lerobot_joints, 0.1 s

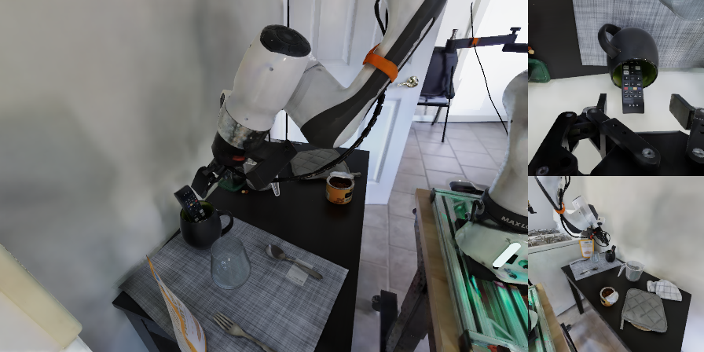R joints 18 12 -2 -128 -53 165 72, 612 189 202, 52 -6 -85, 13 99 1, 71. Camera 315 571 530, 34 -76 -55, -92 -38 -4
{"j1.pos": 17.7, "j2.pos": 12.3, "j3.pos": -1.8, "j4.pos": -128.3, "j5.pos": -52.8, "j6.pos": 165.1, "j7.pos": 72.3, "grip.pos": 88}

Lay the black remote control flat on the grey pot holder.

{"j1.pos": 18.8, "j2.pos": 17.4, "j3.pos": -4.1, "j4.pos": -122.8, "j5.pos": -58.0, "j6.pos": 167.0, "j7.pos": 75.9, "grip.pos": 88}
